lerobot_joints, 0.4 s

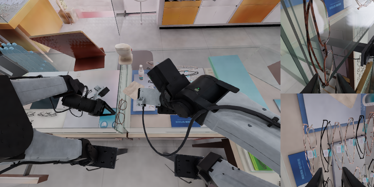R joints 42 75 57 -49 10 -52, 238 -51 349, 40 13 -91, 91 2 41, 22. L joints 20 94 42 -64 45 40, 183 169 267, -5 -77 -63, -13 -62 77, 20. Camera 52 0 767, 43 8 -90, 9 -99 -4
{"right_j1.pos": 42.5, "right_j2.pos": 74.7, "right_j3.pos": 56.9, "right_j4.pos": -49.0, "right_j5.pos": 10.0, "right_j6.pos": -52.3, "right_grip.pos": 23, "left_j1.pos": 19.9, "left_j2.pos": 93.9, "left_j3.pos": 42.0, "left_j4.pos": -64.1, "left_j5.pos": 45.4, "left_j6.pos": 39.7, "left_grip.pos": 21}

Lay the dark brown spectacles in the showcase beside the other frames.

{"right_j1.pos": 42.5, "right_j2.pos": 74.7, "right_j3.pos": 56.9, "right_j4.pos": -49.0, "right_j5.pos": 10.0, "right_j6.pos": -52.3, "right_grip.pos": 22, "left_j1.pos": 17.1, "left_j2.pos": 92.6, "left_j3.pos": 38.5, "left_j4.pos": -59.2, "left_j5.pos": 46.7, "left_j6.pos": 34.5, "left_grip.pos": 22}
